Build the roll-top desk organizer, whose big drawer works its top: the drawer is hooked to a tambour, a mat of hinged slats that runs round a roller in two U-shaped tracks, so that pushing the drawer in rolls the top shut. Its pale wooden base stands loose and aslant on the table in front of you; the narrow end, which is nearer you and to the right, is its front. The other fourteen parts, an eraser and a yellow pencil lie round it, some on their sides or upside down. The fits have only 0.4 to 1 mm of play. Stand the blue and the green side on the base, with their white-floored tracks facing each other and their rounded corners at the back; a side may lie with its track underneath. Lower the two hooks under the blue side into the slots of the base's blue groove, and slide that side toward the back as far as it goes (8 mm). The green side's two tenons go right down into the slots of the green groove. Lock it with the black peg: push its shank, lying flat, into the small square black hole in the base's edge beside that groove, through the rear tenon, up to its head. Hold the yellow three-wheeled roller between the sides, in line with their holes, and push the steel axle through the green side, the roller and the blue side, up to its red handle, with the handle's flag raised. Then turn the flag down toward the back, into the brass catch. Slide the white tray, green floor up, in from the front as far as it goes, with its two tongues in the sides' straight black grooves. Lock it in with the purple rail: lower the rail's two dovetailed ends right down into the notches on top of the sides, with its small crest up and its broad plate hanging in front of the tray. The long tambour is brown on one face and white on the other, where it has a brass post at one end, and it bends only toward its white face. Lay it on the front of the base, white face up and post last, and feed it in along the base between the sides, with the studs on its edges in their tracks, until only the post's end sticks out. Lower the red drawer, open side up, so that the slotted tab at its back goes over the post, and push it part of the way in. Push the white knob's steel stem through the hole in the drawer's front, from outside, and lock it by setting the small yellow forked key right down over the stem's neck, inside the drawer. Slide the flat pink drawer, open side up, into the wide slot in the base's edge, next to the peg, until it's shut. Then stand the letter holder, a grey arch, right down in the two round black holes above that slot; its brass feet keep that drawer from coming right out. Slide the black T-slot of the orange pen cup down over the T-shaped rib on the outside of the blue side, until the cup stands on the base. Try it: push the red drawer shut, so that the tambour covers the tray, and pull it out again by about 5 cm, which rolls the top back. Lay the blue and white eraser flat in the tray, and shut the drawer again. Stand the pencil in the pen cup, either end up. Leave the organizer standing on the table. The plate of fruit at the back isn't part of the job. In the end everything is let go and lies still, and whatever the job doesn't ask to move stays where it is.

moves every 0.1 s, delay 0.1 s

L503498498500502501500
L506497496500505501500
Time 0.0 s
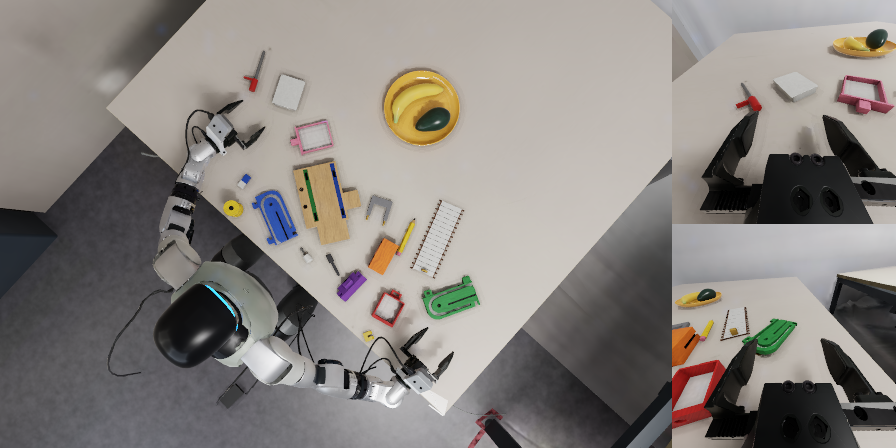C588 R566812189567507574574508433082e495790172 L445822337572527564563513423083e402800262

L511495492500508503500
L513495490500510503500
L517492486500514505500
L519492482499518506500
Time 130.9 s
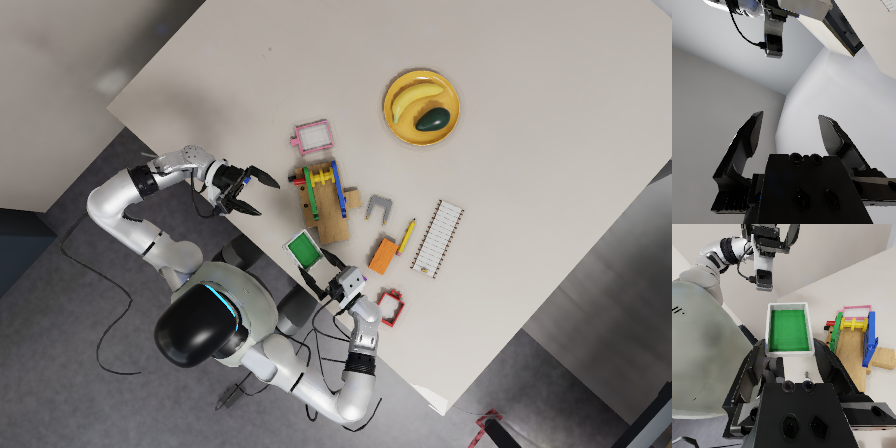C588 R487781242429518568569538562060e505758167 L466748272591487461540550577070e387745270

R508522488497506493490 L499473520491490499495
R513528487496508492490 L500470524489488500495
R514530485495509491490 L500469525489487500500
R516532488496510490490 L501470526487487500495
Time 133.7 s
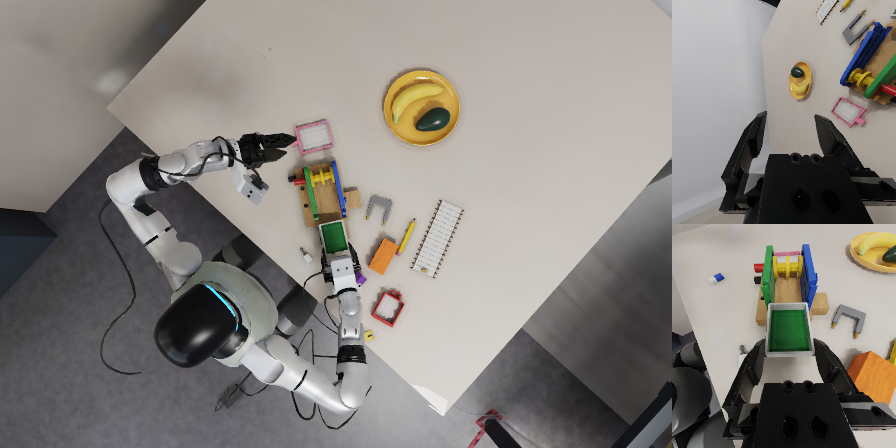C588 R501813250478551583597506522060e505771170 L478757301584549524457586472061e395750279

L502529489484499507500
L502531487483499507500
L503528487486499506500
L503528485486500507500
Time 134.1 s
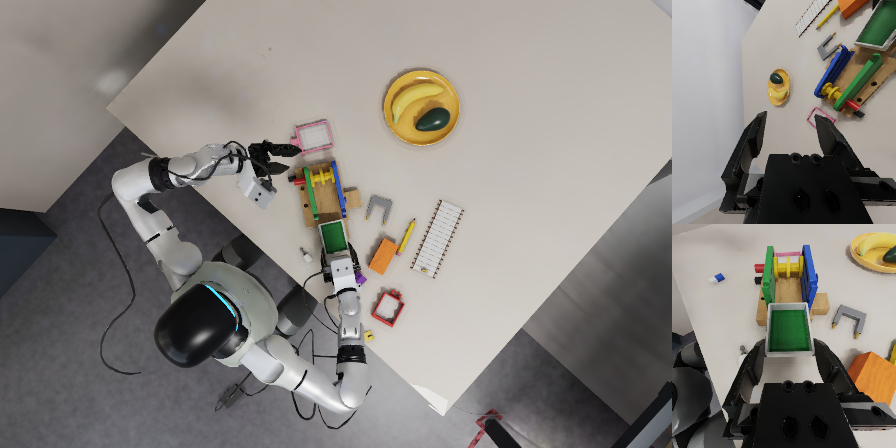C588 R501813251478551583597506522060e505771170 L480769295578561512449574455061e397752281

L503531483484500507500
L503528484485501507500
L502529483486501507500
L503531480485501507500
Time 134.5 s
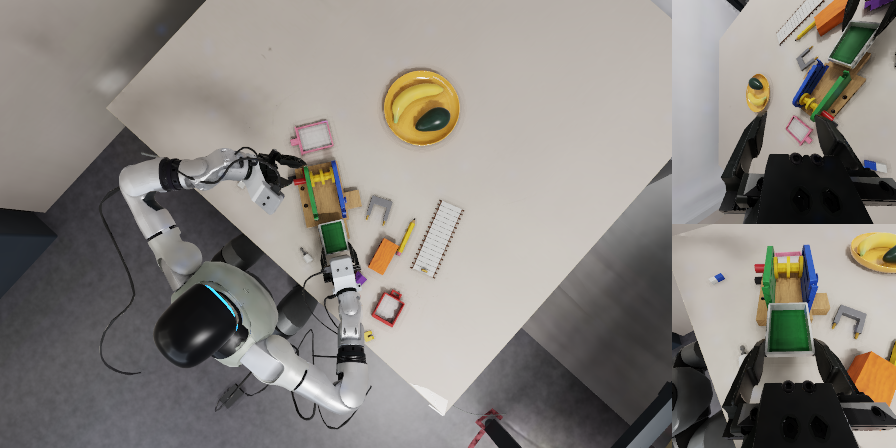C588 R501813251478551583597506522060e505771170 L481778289573568501443562446061e400755283

L503530481486501506500e509516505
L504529481486502506500e510518505
L505527481487502505500
L505523484489502504500
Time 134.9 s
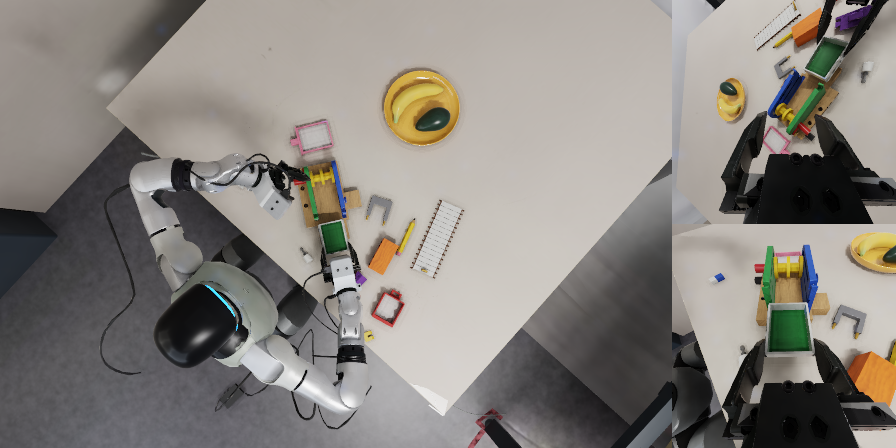C588 R501813251478551583597506522060e505771170 L482788281568572487437548439061e403760284

L503523487490501505500
L502521489491501504500
L501514493494500503500
L501510496496500502500
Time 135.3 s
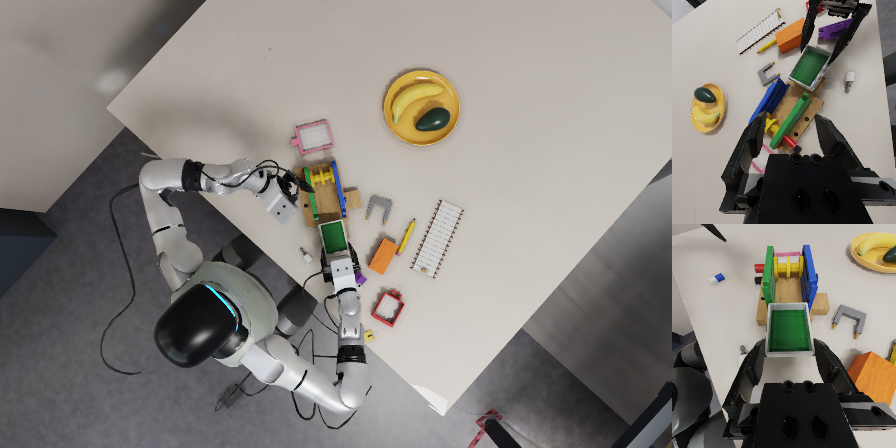C588 R501813251478551583597506522060e505771170 L483797276563574476433537436061e406764285

L502508497497500501500
L502509496496500501500
L502509496497500501500
L502506498
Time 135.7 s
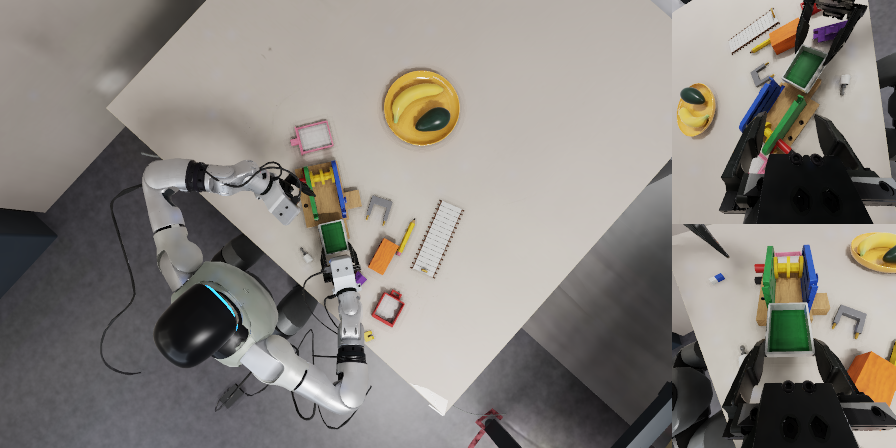C588 R501813251478551583597506522060e505771170 L484799274562574473432534435061e407766285

L501506498498500501500
L501507499
L501506498
L502506498498500500500
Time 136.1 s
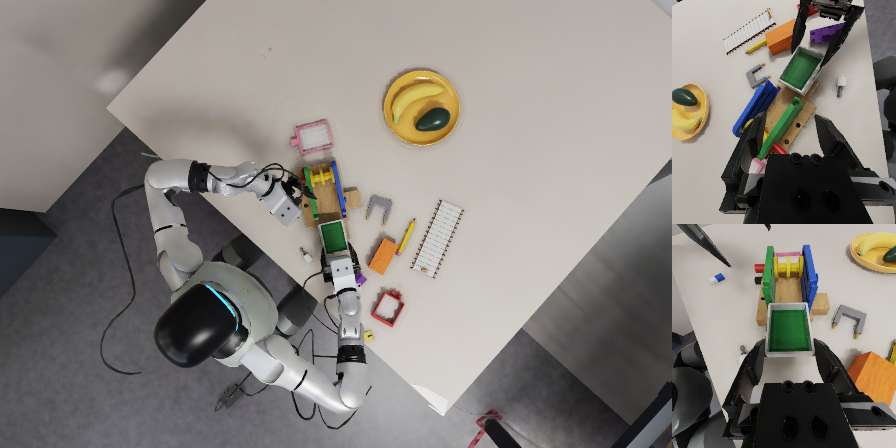C588 R501813251478551583597506522060e505771170 L484801272561574470431531435061e408767286

L502507498497500501500
L502506498
L500504500
L499502501
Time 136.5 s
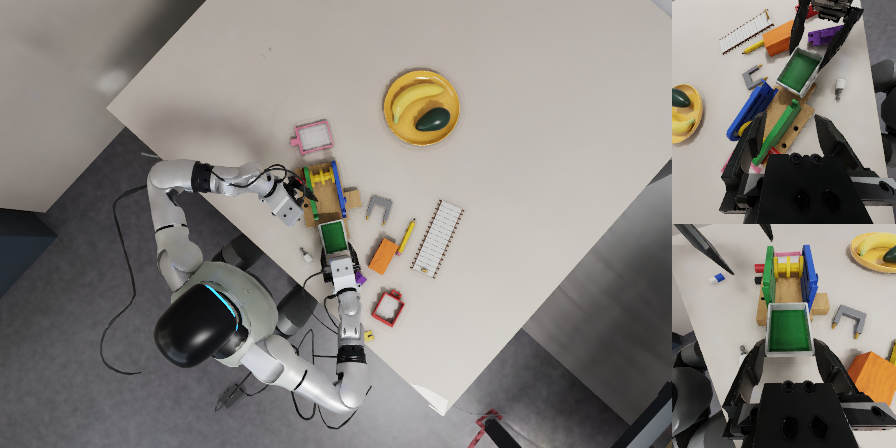C588 R501813251478551583597506522060e505771170 L485803271560573468430529434061e409768286

hold
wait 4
R500499502501501500490
R500499505502502499490
R500499505
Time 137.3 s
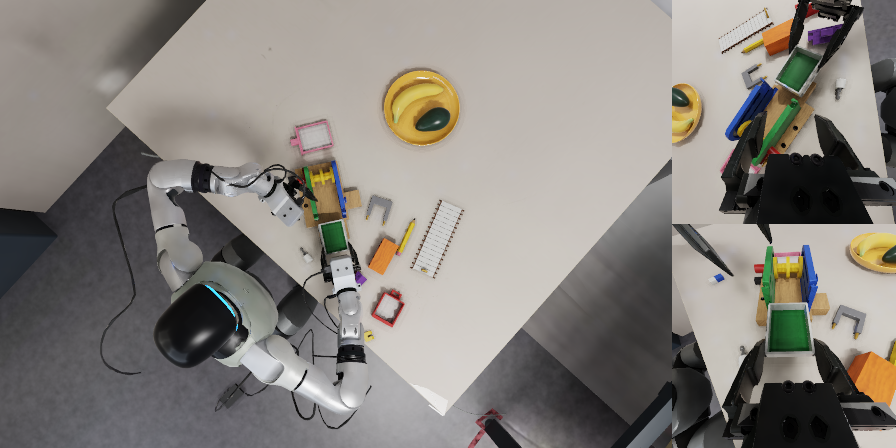C588 R501813251479550584598506521060e505771170 L484803271560573468430528434061e408768286

R500500504
R500500503
R500500504
R500500506
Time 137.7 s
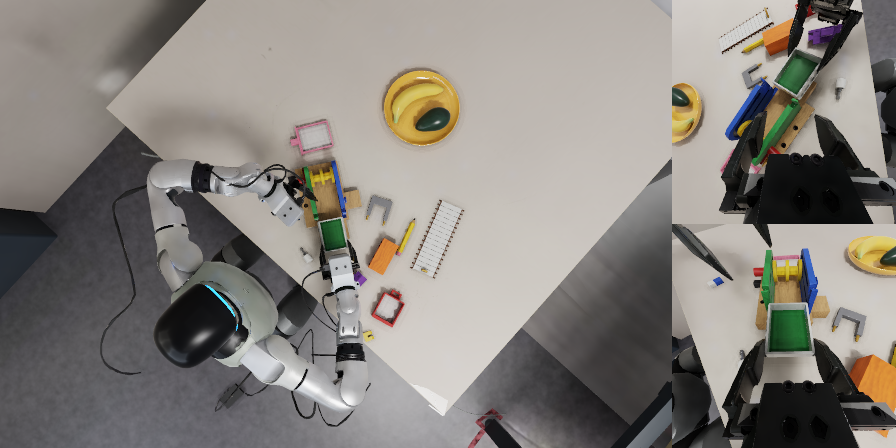C588 R500813252479550584598506521060e505772171 L484803271560573468431528434061e408768286

R500499508
R501499508
R502500508
R500500500500500500490
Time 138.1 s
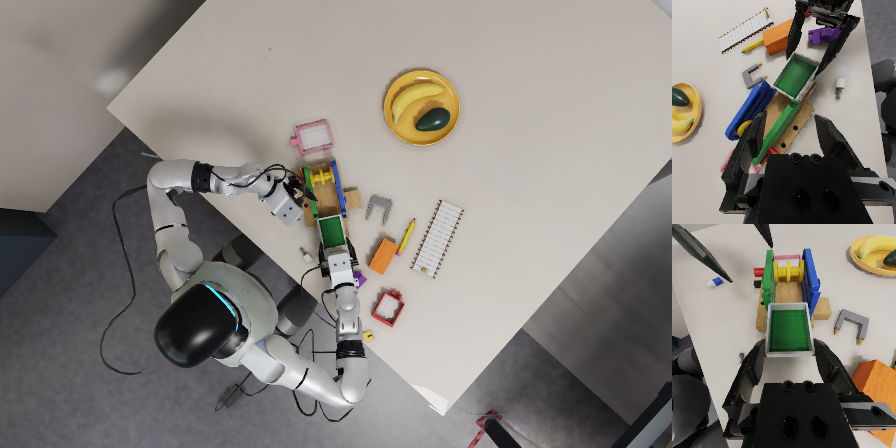C588 R499814254479551584597506521060e506773172 L484803272560573469431528434061e408768286

R500500500
hold
hold
hold
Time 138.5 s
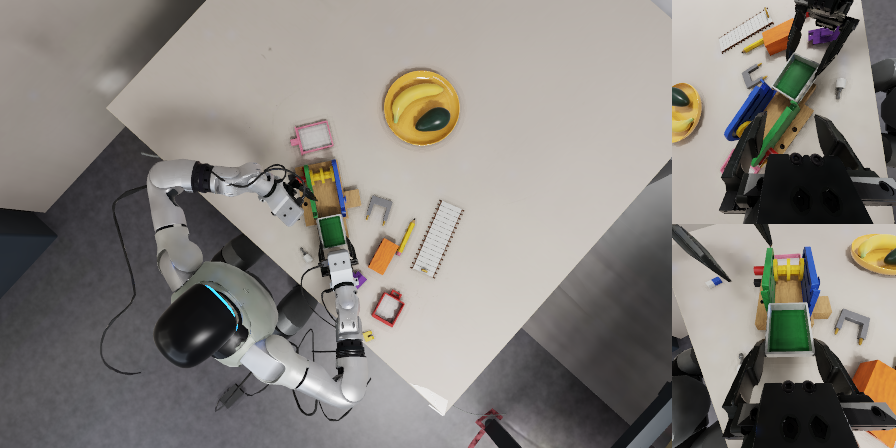C588 R499814254479551584598506521060e506773172 L484803272560573469431528434061e408768286

hold
R501497501
R502496501501501499490
R503496501
R503495501502501498490
R503495502
R504495502
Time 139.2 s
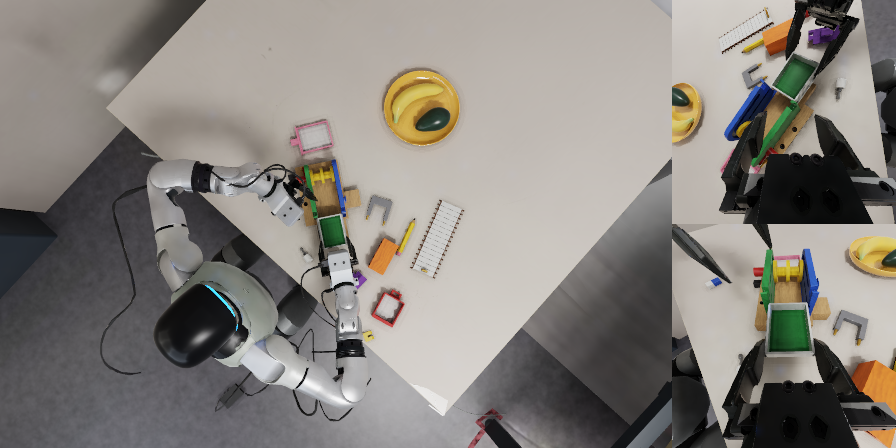C588 R500813254480549585598505520060e506773172 L484803272560573469431528434061e408768286

R502499501
R500501502500500500490
R499500501
R499500500
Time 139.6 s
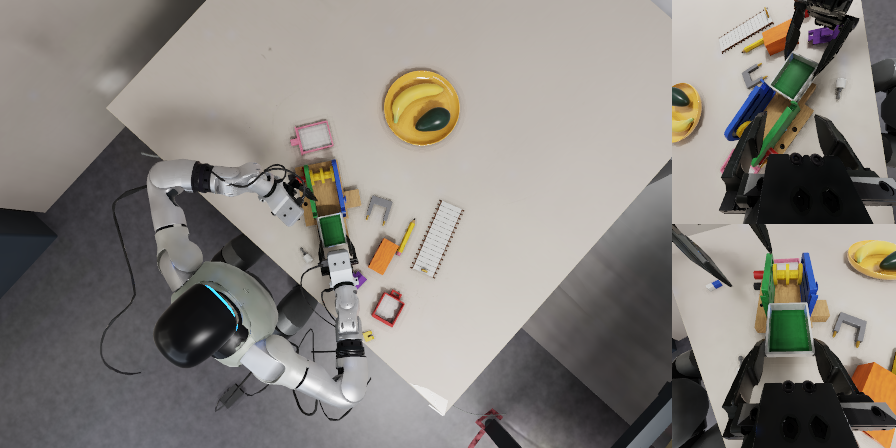C588 R499813255480549585598505521060e506773172 L484803272560573469431528434061e408768286

R501500500
R501500502
R501501504
R500501506
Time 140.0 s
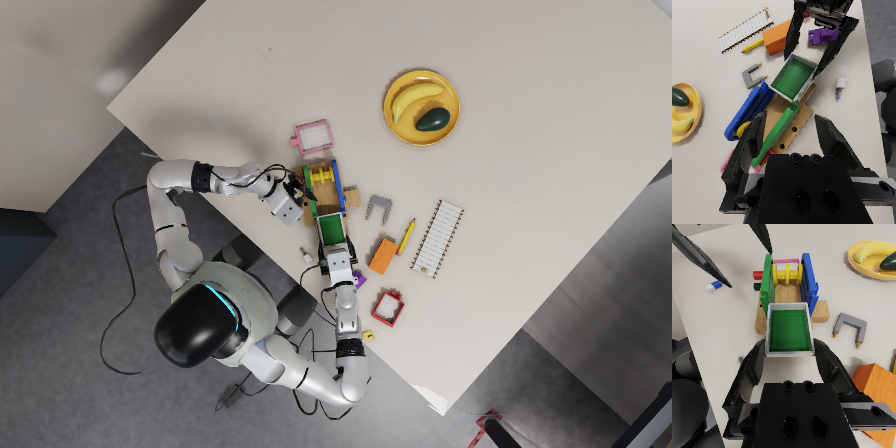C588 R499813255480549585598505521060e506774173 L484803272560573469431528434061e408768286

R500500508
R500500508
R500500507
R500500507
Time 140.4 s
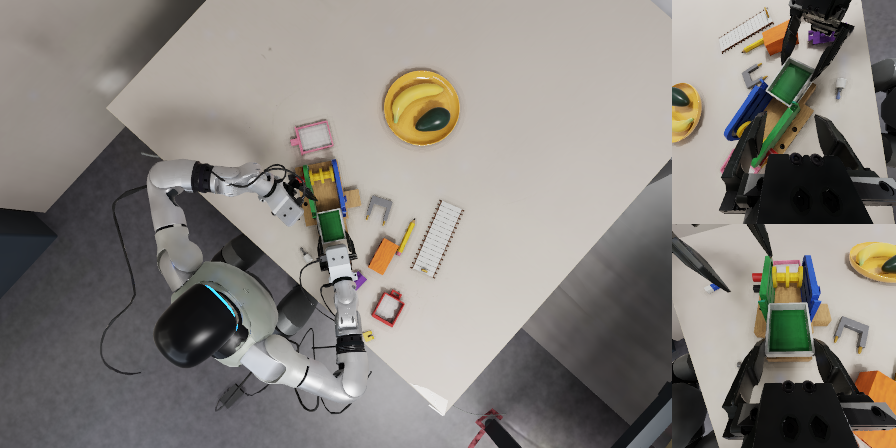C588 R499813258480549585598505521060e507775175 L484803272560573469431528434061e408768286

R500500508
R500500507
R500500507
R500499508
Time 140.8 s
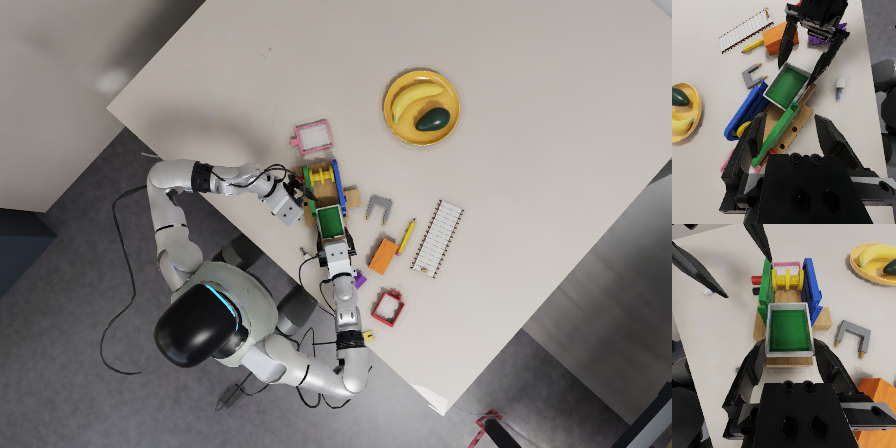C588 R498813260480549585598504521060e507776177 L484803272560573469431528434061e408768286

R500499508
R500500507
R500500508
R500500507
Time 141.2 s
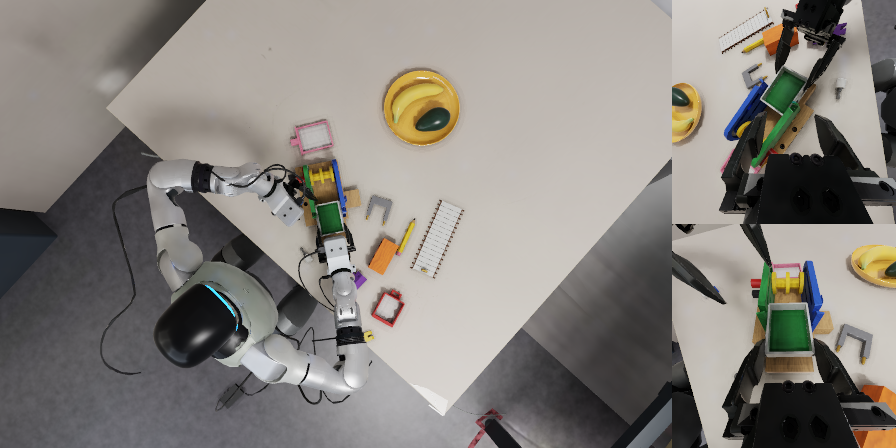C588 R498813263480549585598504521060e507777179 L484803272560573469431528434061e408768286

R500500507
R499499508
R499499508
R500499508
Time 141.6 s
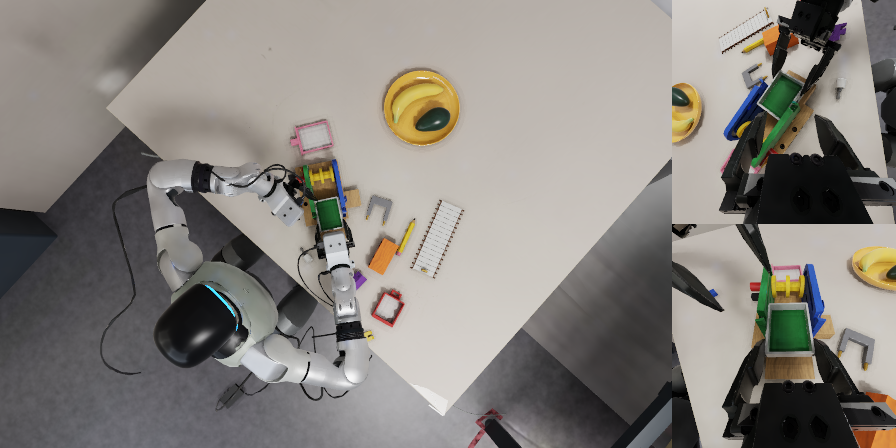C588 R497813266480549585598504521060e507778182 L484803272560573469431528434061e408768286

R500499508
R500499507
R501500504
R501500501
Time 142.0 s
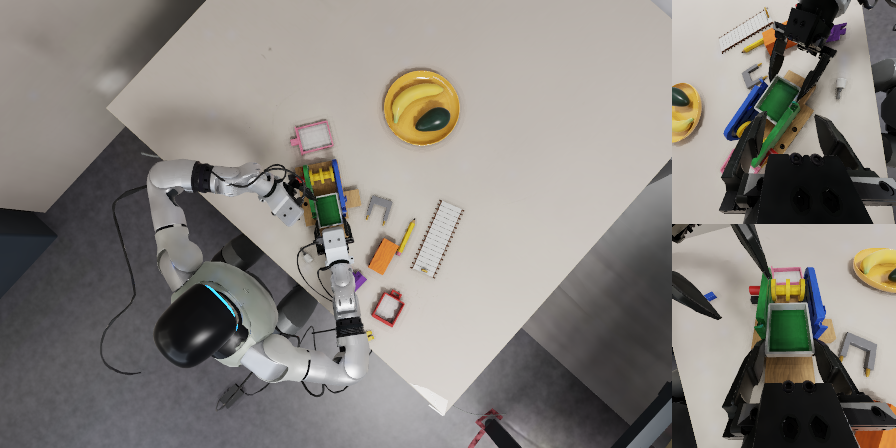C588 R497813267480549584598504521060e508779183 L484803272560573469431528434061e408768286

R501499501
hold
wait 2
R501499501500500500514
R501499501500500500508
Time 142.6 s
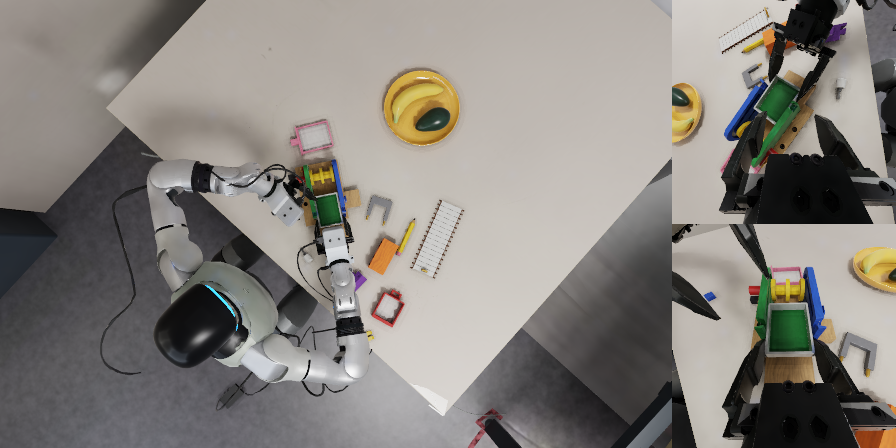C588 R497813268480550584598505521060e508779184 L484803272560573469431528434061e408768286

R500499501500500500506
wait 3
R501499497
R502499494
R502498492501499499500
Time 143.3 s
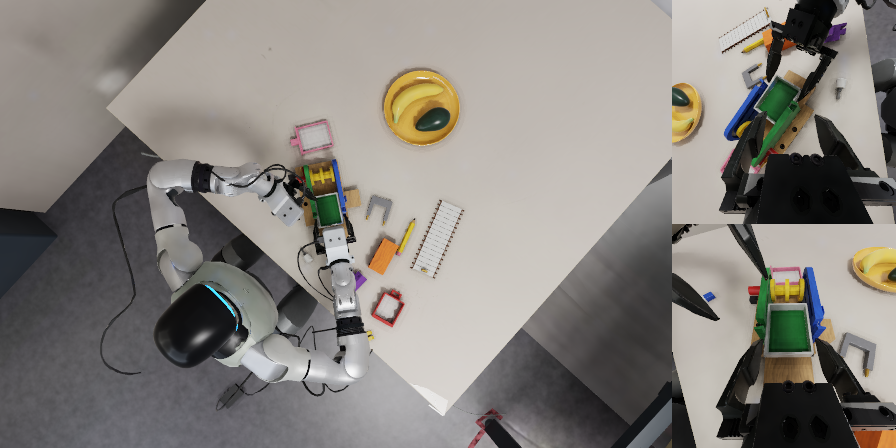C588 R498813267480550584598504520068e508778184 L484803272560573469431528434061e408768286

R500498493
R499498493
R500499492
R501499491
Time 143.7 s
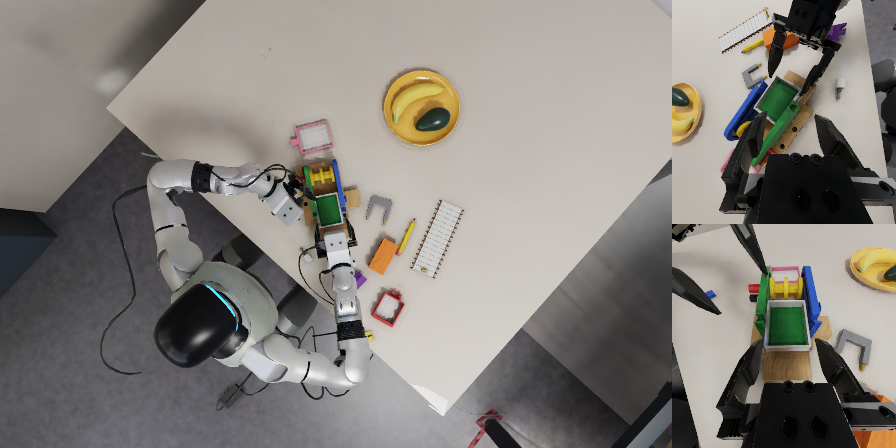C588 R498812265480550585598504520068e508777181 L484803272560573469431528434061e408768286

R500499494
R500500494
R500501492
R500502491
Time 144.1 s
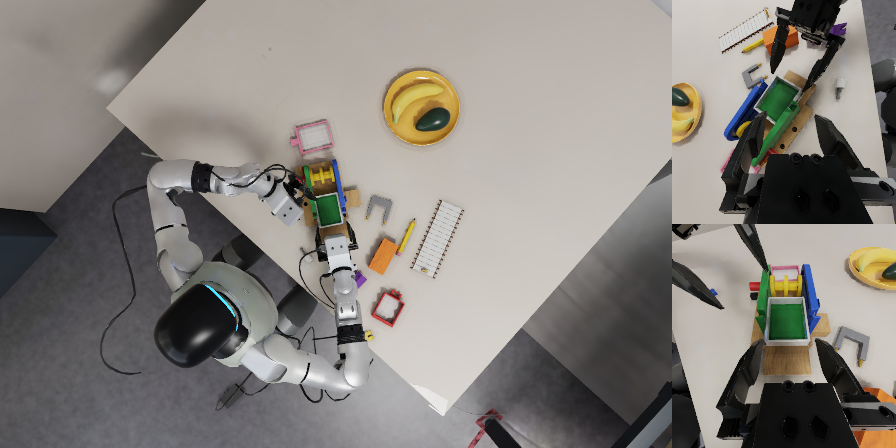C588 R499812263480550585598504520068e508776179 L484803272560573469431528434061e408768286

R499501494500500500463
R499500497500500500463
R499500498500500500476
R500501498500500500494
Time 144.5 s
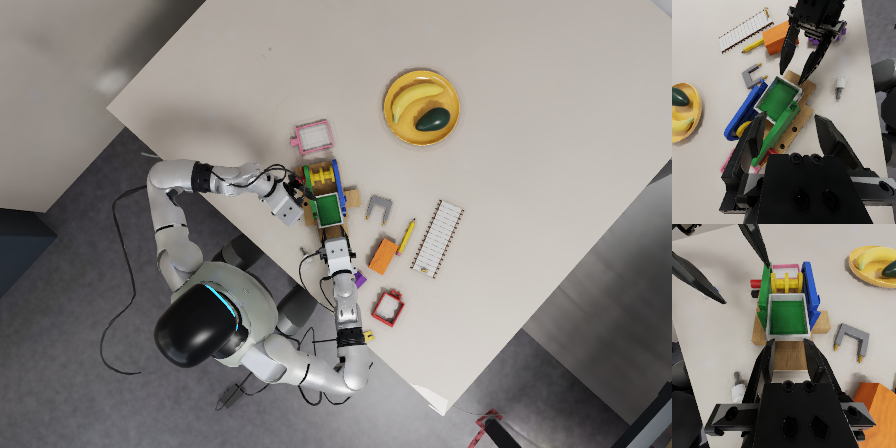C588 R499812262480549585598504521031e507776178 L484803272560573469431528434061e408768286

R500501498
R500501498
hold
R499501502
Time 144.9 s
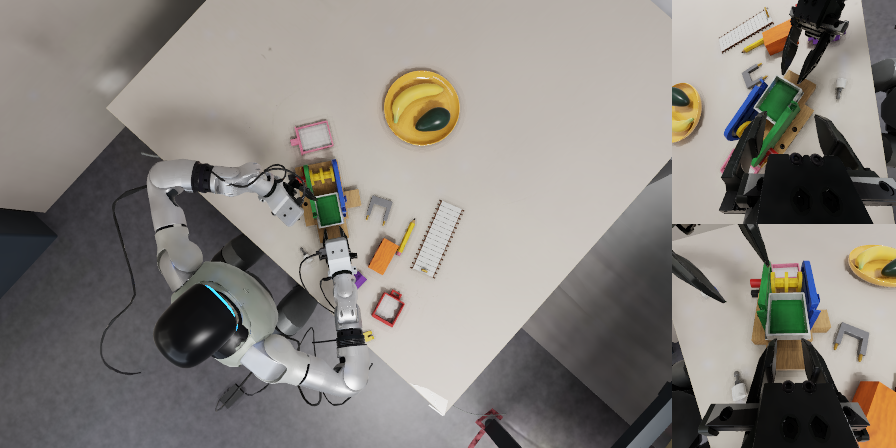C588 R499812261480549585598504520031e507776178 L484803272560573469431528434061e408768286

R498502505499500500500
R498502506
R500502507
R500502508
